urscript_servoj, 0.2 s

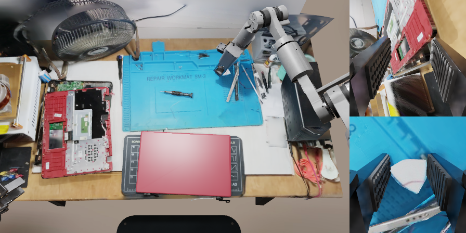R joints -26 87 75 -32 39 80 -31, 647 -152 19, 12 14 -98, 77 -64 0, 36. L joints 142 59 -92 -112 -151 25 -150, 223 462 91, 67 -57 -48, -37 30 -88, 38. Camera 15 18 1130, 38 0 -93, 0 -100 0
servoj([-0.4518, 1.5104, 1.3037, -0.5629, 0.6797, 1.3925, -0.5428]) # right
rq_move(142) # right
servoj([2.4798, 1.0214, -1.6026, -1.9479, -2.6311, 0.4392, -2.6196]) # left
rq_move(134) # left

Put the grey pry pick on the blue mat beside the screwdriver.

servoj([-0.4689, 1.5055, 1.2871, -0.6500, 0.6859, 1.4432, -0.4889]) # right
rq_move(156) # right
servoj([2.4816, 1.0282, -1.6053, -1.9392, -2.6324, 0.4445, -2.6188]) # left
rq_move(129) # left
